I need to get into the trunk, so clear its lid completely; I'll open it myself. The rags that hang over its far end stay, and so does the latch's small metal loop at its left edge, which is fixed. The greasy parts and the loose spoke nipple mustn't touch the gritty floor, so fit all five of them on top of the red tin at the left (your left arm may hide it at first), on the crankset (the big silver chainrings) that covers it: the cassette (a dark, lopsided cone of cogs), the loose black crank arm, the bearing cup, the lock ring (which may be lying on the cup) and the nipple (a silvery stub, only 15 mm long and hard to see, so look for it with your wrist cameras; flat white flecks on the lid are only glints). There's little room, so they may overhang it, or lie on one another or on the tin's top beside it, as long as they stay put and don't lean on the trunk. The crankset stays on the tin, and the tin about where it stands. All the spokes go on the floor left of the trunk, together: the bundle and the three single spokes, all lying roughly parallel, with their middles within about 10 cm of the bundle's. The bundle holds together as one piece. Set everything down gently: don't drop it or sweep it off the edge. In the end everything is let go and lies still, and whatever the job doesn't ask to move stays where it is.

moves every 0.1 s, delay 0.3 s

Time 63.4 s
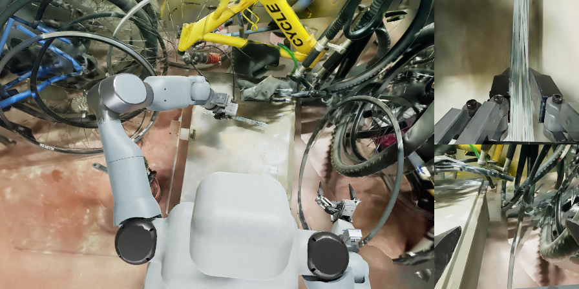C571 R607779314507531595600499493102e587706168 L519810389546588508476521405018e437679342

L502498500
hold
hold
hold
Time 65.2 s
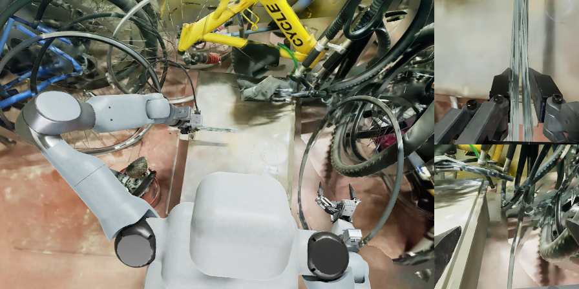C571 R607779314507531595600499493102e587706168 L480798368543589517500519402018e400666315

L445500471499487499490
L444502474499486499490
L444508476499484500490
L444513479500484500490e496488464
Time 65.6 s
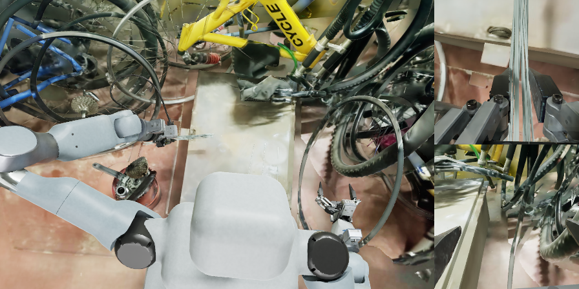C571 R607779314507531595600499493102e587706168 L457797357539589523516518403018e384666293

L446522483501483500490e499491480
L445530486501481501490
L455536495500482501490
L465540503500484501490
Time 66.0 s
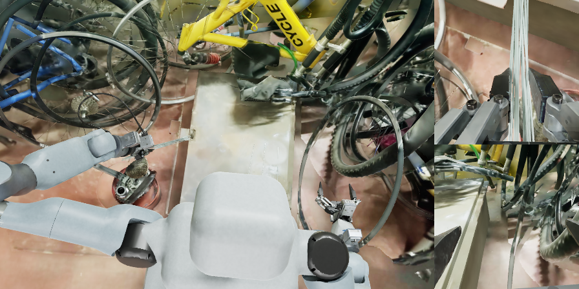C571 R607779314507531595600499493102e587706168 L436802349534588532538518409018e377668277

L484539525498489499490
L497536543495493497490
L508524562496495495490
L511517568496495494490
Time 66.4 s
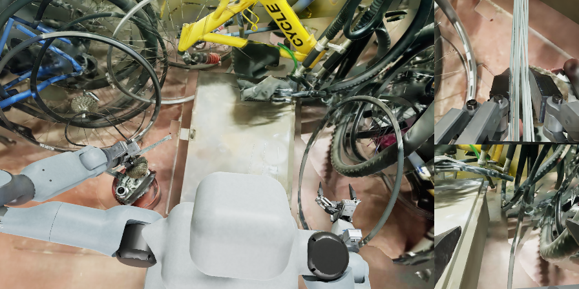C571 R607779314507531595600499493102e587706168 L423818349526590535555516418018e375686272

L517521569497496494490
L515529563497498496490
L509550536496499497490
L502561519
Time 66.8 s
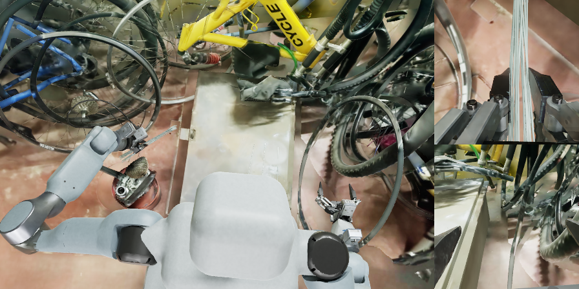C571 R607779314507531595600499493102e587706168 L429829372531590529558506419017e378731268

L496570504
L497570499
L494567498
L494565499
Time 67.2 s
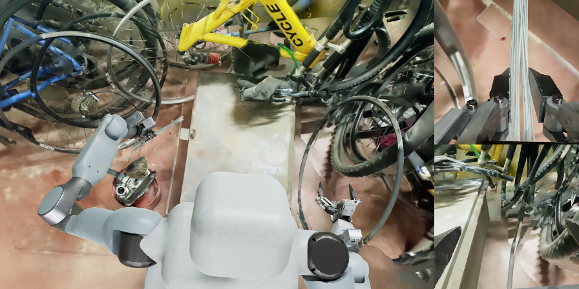C571 R607779314507531595600499493102e587706168 L433851382534590526558502419017e390749280

L494549499
L494534499
L493520501
L495514501
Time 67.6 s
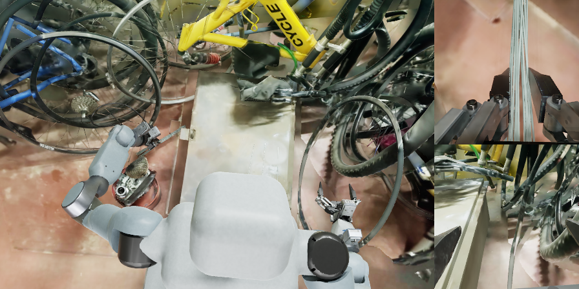C571 R607779314507531595600499493102e587706168 L434876381534590526558501419017e400758285

L497508500500500500514
L498503501500500500510
L498501500500500500508
hold
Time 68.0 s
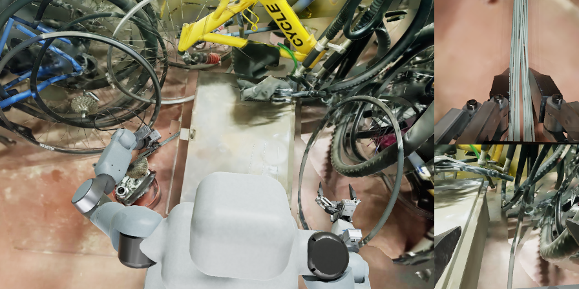C571 R607779314507531595600499493102e587706168 L432881382534590526559501419018e405761288

hold
L499501499
hold
hold
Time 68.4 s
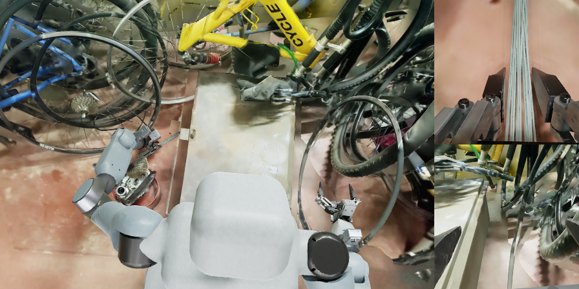C571 R607779314507531595600499493102e587706168 L432882381534590526559501419026e404760288

hold
L499490500
L499480500
L502459499502498501500
L507443497504495501500
L512432496506495500500
L515429495506495500500
L514427494505495500500
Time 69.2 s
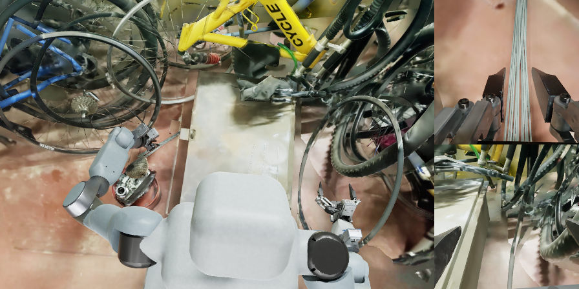C571 R607779314507531595600499493102e587706168 L431868381531591529563503423026e396755282

L514426495506495500500
L514427493506495501500
L517429490504495501500
L528436483502494500500
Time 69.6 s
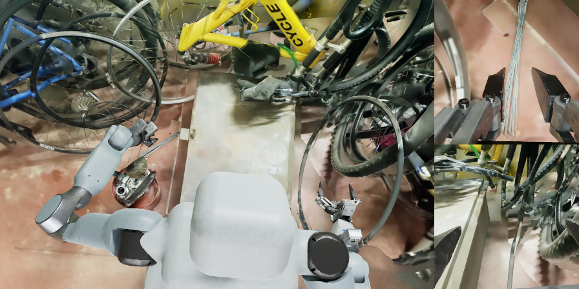C571 R607779314507531595600499493102e587706168 L434840379527588538571509430026e384742272

L533445476500494501500
L548470464496495498495
L556486461494495497495
L561495460494495496493
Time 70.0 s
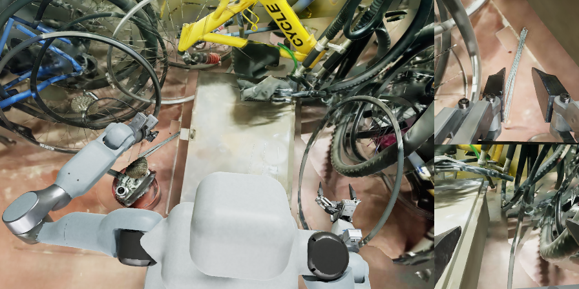C571 R607779314507531595600499493102e587706168 L442814373523587544579510440026e375723272

L562494464495496496500
L565495464494495496495
L565495466495494496500
L567495469496494496500
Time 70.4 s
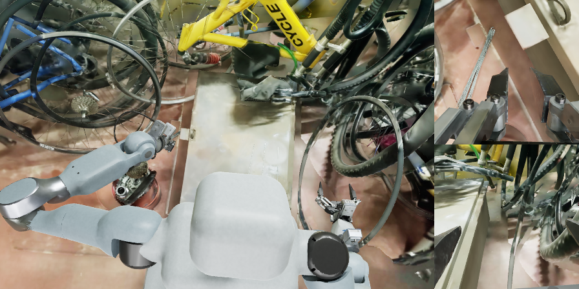C571 R607779314507531595600499493102e587706168 L464811358522590538585501448019e376719281

L566497469496493497500e536543541
L569497472496493499500e548544548
L568496475497494500500
L570497480497493501495
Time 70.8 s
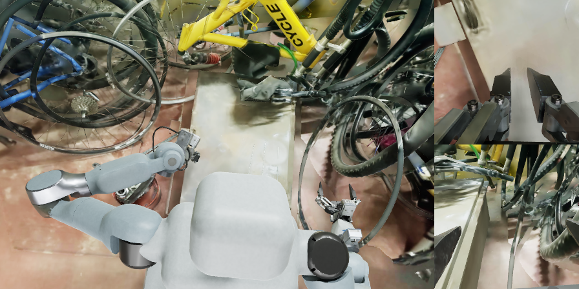C571 R607779314507531595600499493102e587706168 L489810346522591535591494459017e389736294

L567500482496492503495
L568500487497493504500e588445602
L559498499501494508500e597428590
L539503507503496507500
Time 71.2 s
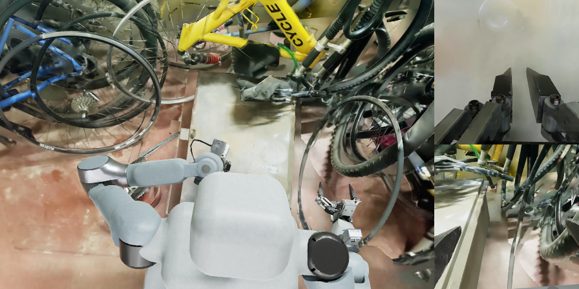C571 R607779314507531595600499493102e587706168 L518809334517594530595491471013e416746315

L523509507502498505500
L506510502500498503500e517492506
L503503500e506491505
L499500502
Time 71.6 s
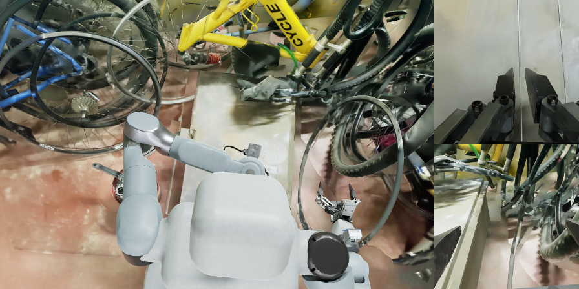C571 R607779314507531595600499493102e587706168 L536810334508595531597499478012e443732339

hold
hold
hold
L500506500
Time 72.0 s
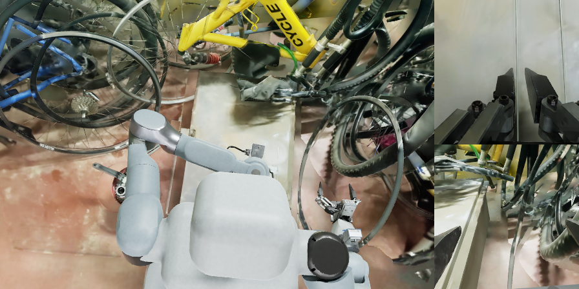C571 R607779314507531595600499493102e587706168 L537811334507595531598500478012e447730340

L500512500
L499516499e504489505
L499516499e506485507
L498511503
L498508502
L500504500e502491503
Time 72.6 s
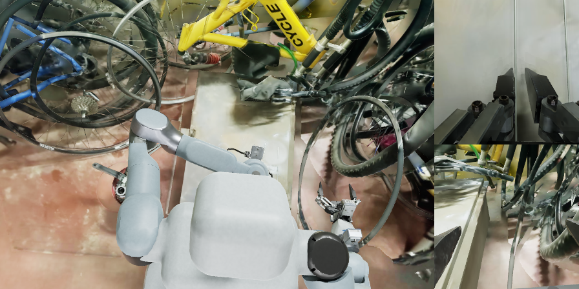C571 R607779314507531595600499493102e587706168 L537816333507595531598499478012e448729341

Le502491503
L498501500
L498501500
L498502499
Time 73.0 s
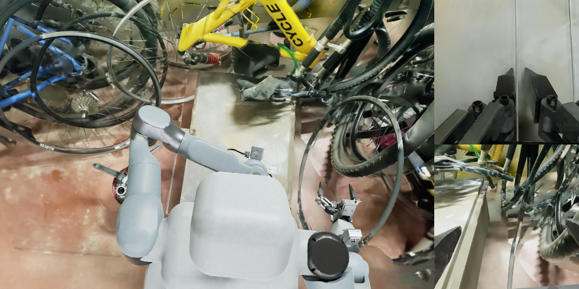C571 R607779314507531595600499493102e587706168 L537818334507595531598500478012e449726342

L499501500
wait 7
L499501500500500500488
L499502500500500500488
L499501500500500500494
L499501500e505485505
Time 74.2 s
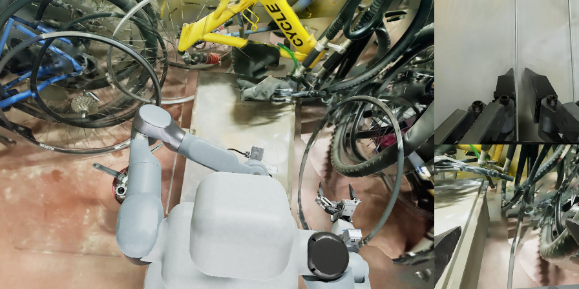C571 R607779314507531595600499493102e587706168 L537818334507595531598500478006e450725342

L499493500e505478507
L499485500
L502479500
L505476500
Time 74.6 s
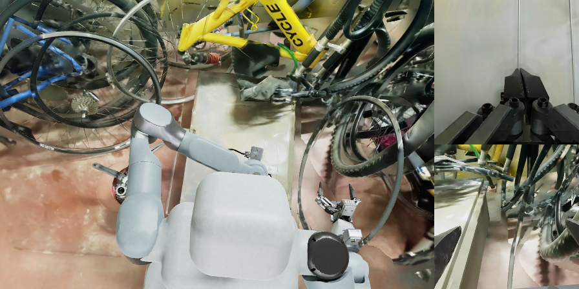C571 R607779314507531595600499493102e587706168 L536818334507595531598500479002e450722343

L505484501e502483504
L504492501e502487503
L503496501
L503497499
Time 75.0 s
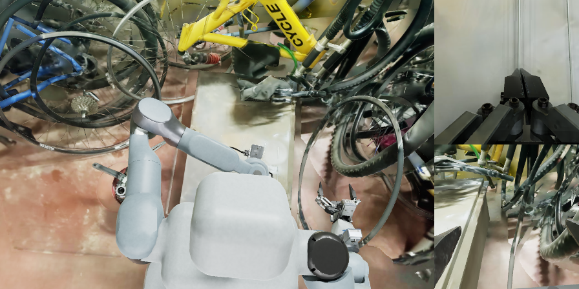C571 R607779314507531595600499493102e587706168 L536812333506595530598500479002e451717344

L504496499
L504496499
L504497499
L503498500
L502499500
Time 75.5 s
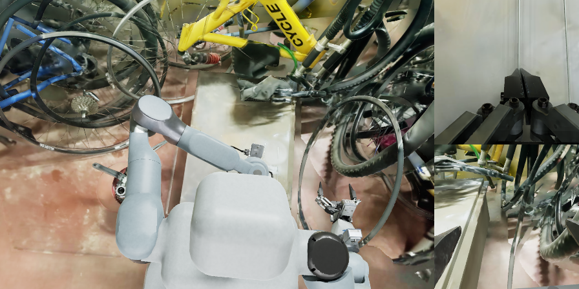C571 R607779314507531595600499493102e587706168 L536811334506595531598501478002e451715345

hold
hold
L495495504500503500499
L490490507500505501499
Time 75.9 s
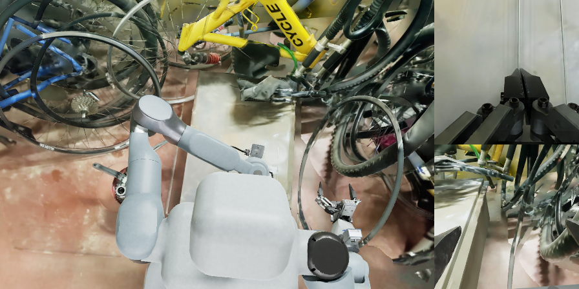C571 R607779314507531595600499493102e587706168 L536811334507595531598500478002e450714345

L473490519501511503499
L461493526501518503499e454467495
L447496532502518504499e441466488
L444496532502517504499
L442498529501516503499
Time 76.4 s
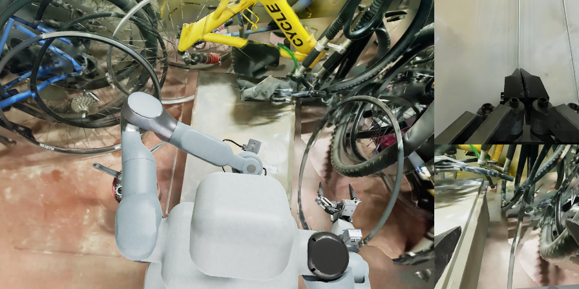C571 R607779314507531595600499493102e587706168 L528808340511595530592502462001e439707343

L439499529501514503499
L436502528501512502499e438490460
L435503528500510501499e442493456
L433505526499507501499
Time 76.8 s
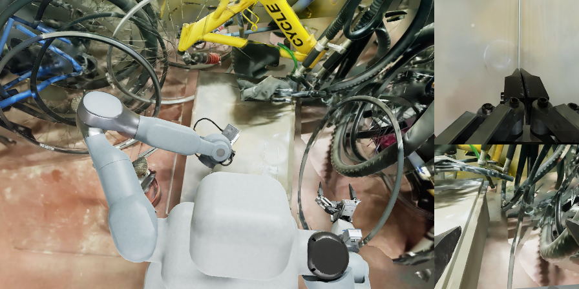C571 R607779314507531595600499493102e587706168 L507806353515594529580506440001e414697334

L432505528500506501499
L430507527499505500499
L429508525498503500499
L428509526497501500499
